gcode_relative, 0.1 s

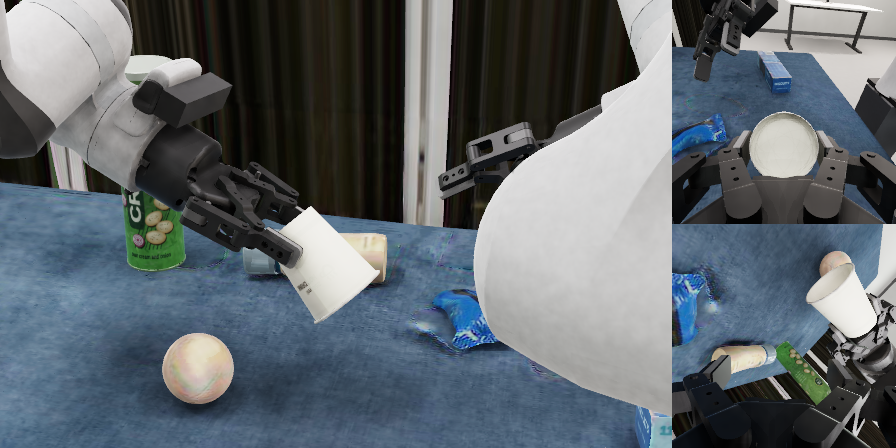R 516 -79 153, 8 85 -52, -59 46 66, 85. L 436 66 143, -17 -90 -41, -99 14 10, 55. Camera -420 -162 550, 89 20 -41, 22 -98 0

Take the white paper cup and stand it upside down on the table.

T1 G91 G1 X5.6 Y-4.2 Z-7.8 A-3.8 B-0.2 C-0.8 S85.0
T2 G91 G1 X-0.4 Y2.3 Z-6.1 A3.6 B-1.2 C-0.9 S14.7
